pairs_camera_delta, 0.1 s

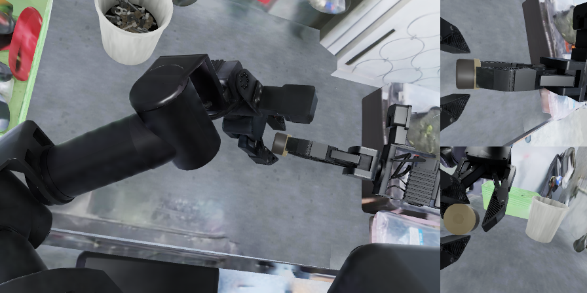R 136 -1 727, -96 -24 12, 10 8 99, 43. L 107 -7 733, 46 35 82, -27 93 -24, 58. Camera 780, 30 -26 -92

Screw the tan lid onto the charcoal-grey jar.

R: position x=+0 y=+0 z=+0 grip=-43 | L: position x=-2 y=+1 z=+2 rotation rx=-0.1 ry=-0.1 rz=-0.1 grip=+2
